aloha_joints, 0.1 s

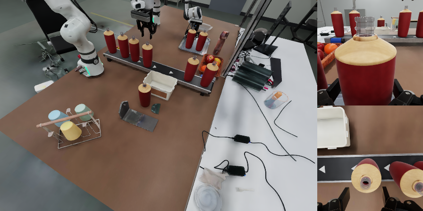R joints 20 -20 12 -137 4 117 118, 364 -302 305, 0 0 -100, -100 -4 0, 60. L joints 5 35 -11 -119 -89 113 155, 554 258 103, 10 -96 -26, -100 -10 -1, 88. Camera 835 -1113 772, -22 55 -81, 89 45 6
[0.082, 0.616, -0.190, -2.083, -1.558, 1.974, 2.713, 1.00, 0.352, -0.358, 0.203, -2.396, 0.072, 2.038, 2.056, 0.68]

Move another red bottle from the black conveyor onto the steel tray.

[0.085, 0.597, -0.190, -2.097, -1.552, 1.966, 2.697, 1.00, 0.352, -0.358, 0.203, -2.396, 0.072, 2.038, 2.056, 0.68]
